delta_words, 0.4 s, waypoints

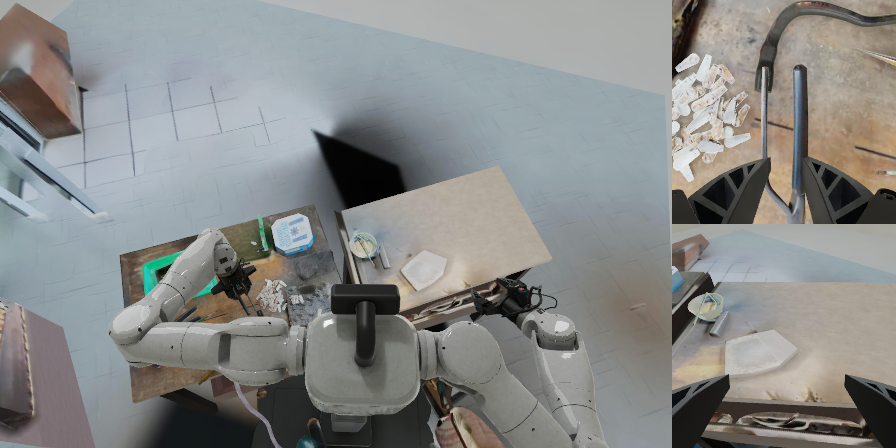R 453 1151 439, -33 57 75, 92 3 39, 89. L -303 1289 471, 12 98 -18, -83 0 -56, 31. Camera 1347, 0 87 50, 100 0 0

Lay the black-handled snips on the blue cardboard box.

L right 42 up 39 away 82 tipaway 1 ccw 27 close 31
